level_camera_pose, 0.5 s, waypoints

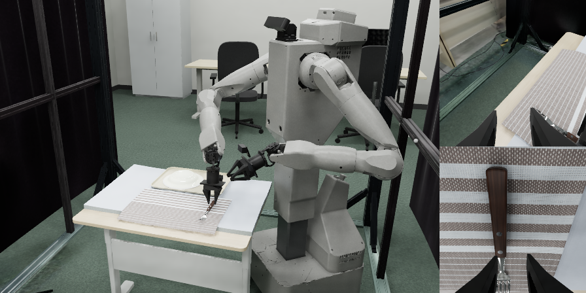R -34 861 1633, -3 99 -16, 96 -1 -27, 27. L 46 679 1503, -87 38 -32, -36 -2 93, 31. Camera 906, 0 34 94, 100 0 0
R491715658497599484596499473027 L512670626413538468464498593031

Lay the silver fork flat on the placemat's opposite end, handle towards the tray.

R489696659493596474596499471028 L512670626413538468464498593032
